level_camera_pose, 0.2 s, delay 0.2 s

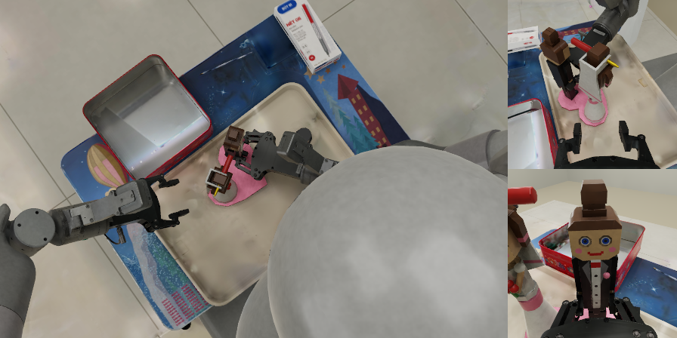R -32 1158 225, -92 23 31, 32 -1 95, 27. L -138 1086 122, 77 57 27, 33 0 -94, 48. Camera 1241, 0 99 16, 100 0 0
R492790306408523531532499595027 L466771281577557527533500406048

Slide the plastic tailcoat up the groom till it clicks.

R492790306408524531532499595040
